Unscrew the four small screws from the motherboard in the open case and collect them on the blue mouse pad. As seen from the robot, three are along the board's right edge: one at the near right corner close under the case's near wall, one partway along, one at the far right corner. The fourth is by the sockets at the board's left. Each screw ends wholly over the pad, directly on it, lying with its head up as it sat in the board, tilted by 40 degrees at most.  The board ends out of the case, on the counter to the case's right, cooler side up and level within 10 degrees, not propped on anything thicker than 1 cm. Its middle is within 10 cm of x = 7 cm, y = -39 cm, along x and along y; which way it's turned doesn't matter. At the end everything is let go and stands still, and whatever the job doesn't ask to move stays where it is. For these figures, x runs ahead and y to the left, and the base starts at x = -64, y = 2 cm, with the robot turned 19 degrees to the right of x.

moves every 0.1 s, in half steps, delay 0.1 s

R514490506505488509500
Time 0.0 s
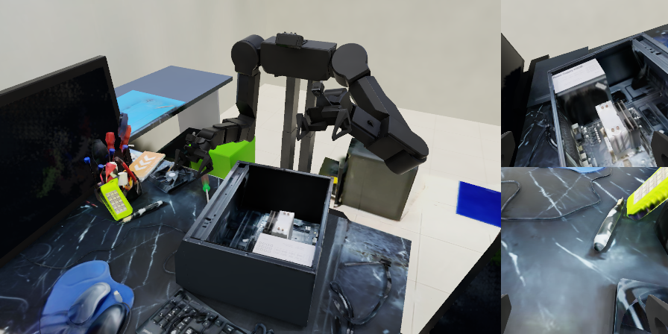C534 R442668484457541419411499546100e485674593 L543604434454528416421529553099e630629463

R531480511509474518500
R533470519512468523500
R534470523513468525500
R541468517510468524500
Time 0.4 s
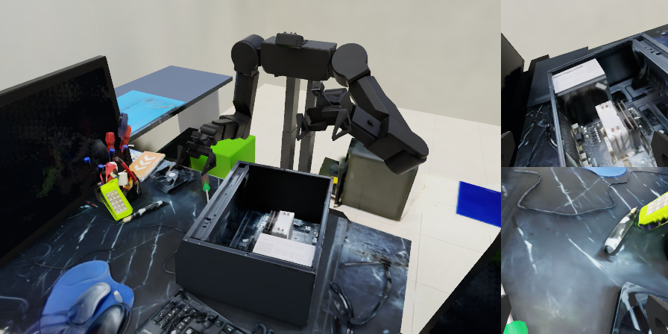C534 R447664486467542416406483529100e478672598 L543604434454528416421529553099e630629463

R541470519512468523500
R540470520511468521500
R539468518510468524500
R541470517512468523500
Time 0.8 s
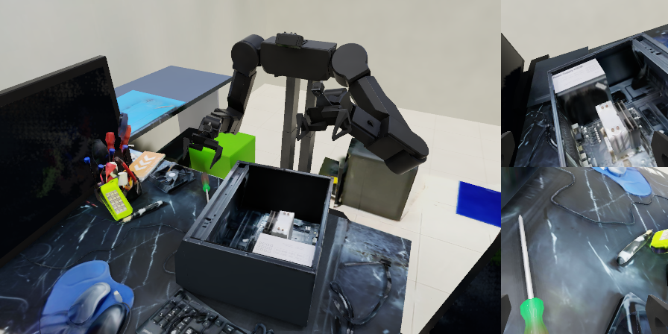C534 R454659489478545413406467507100e467667602 L543604434454528416421529553099e630629463

R542468516511466521500
R537462515508466525500
R536460513508468525500
R539464514510468524500
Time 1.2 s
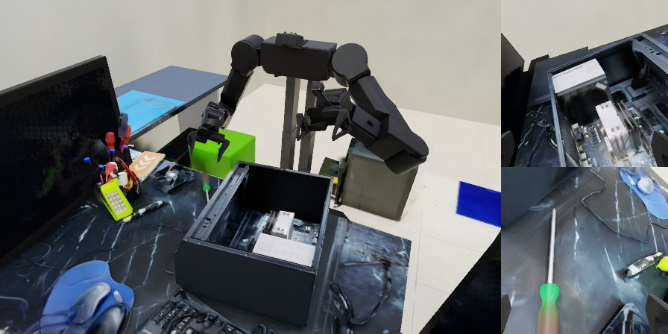C534 R463653492491552415415452480100e454660604 L543604434454528416421529553099e630629463

R540464513508466525500
R540468513508466525500
R540470513510468524500
R542472512509468522500
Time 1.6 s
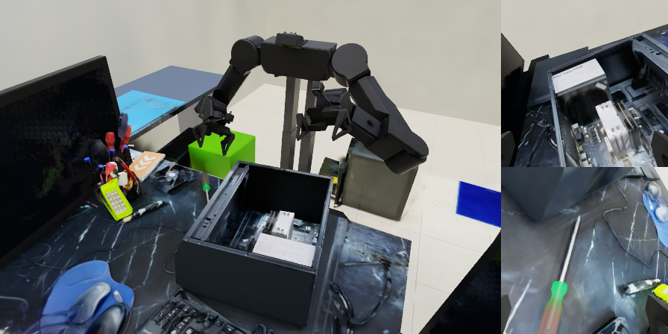C534 R470648494501558418430442458100e443653599 L543604434454528416421529553099e630629463

R540470511509468522500
R538476512510468524500
R537476510508468525500
R540480511512468523500
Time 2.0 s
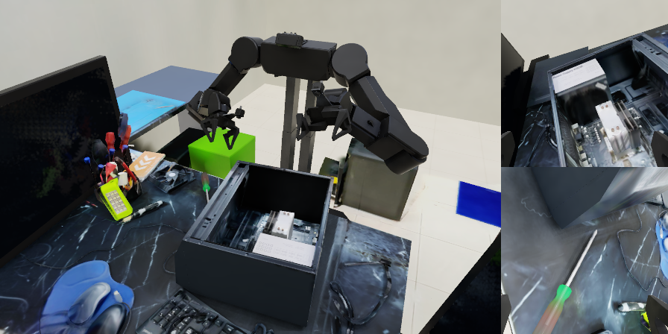C534 R477644496508564423448437442100e435647591 L543604434454528416421529553099e630629463

R539480509510468524500
R535480507508466525500
R534486509512468523500e452436433
R533486508513470525500e451424427
